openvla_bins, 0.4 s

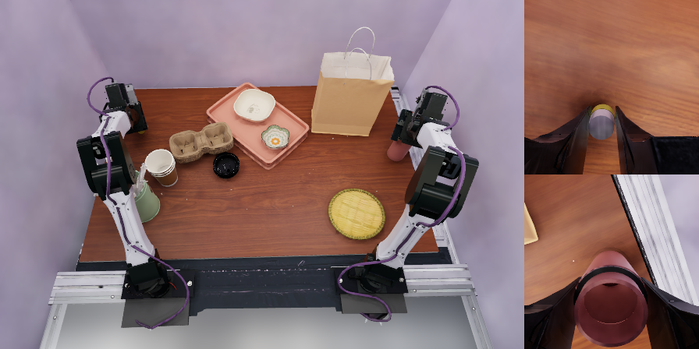R 484 -120 1050, 23 -14 96, 93 32 -17, 58. L -451 -176 1143, -17 -19 97, 96 -25 12, 25. Camera 947, 0 -49 -87

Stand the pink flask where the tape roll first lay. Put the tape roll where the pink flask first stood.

128 128 128 128 128 128 50 130 128 128 128 129 127 0
